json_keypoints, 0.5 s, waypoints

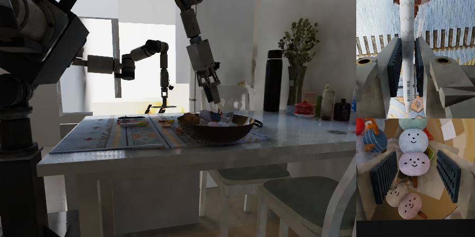R 548 -259 149, 34 3 -94, 9 -100 0, 36. L 481 298 66, 1 -1 -100, -8 -100 1, 11. Camera 273 -960 214, 22 96 -17, 98 -22 0
{"right": {"points": [508.0, -262.1, 262.1, 545.9, -230.8, 149.0, 551.0, -287.0, 149.3]}, "left": {"points": [480.4, 298.9, 186.0, 479.9, 282.7, 66.1, 482.2, 313.5, 65.9]}}

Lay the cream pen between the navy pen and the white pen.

{"right": {"points": [508.0, -262.2, 261.8, 545.8, -231.2, 148.7, 550.9, -286.9, 149.0]}, "left": {"points": [350.8, 244.1, 172.0, 351.3, 233.4, 52.0, 351.7, 253.4, 51.9]}}
